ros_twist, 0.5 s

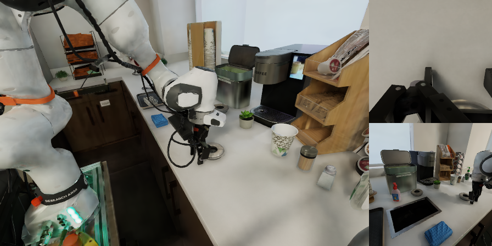R 446 -53 10, -14 2 -99, 4 100 1, 60. Camera 202 -547 484, 34 80 -49, 90 -43 -9

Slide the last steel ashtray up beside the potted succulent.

twist: {linear: {x: 0.028, y: 0.001, z: 0.016}, angular: {x: 0.00, y: 0.00, z: 0.00}}
gripper: {position: 0.060}
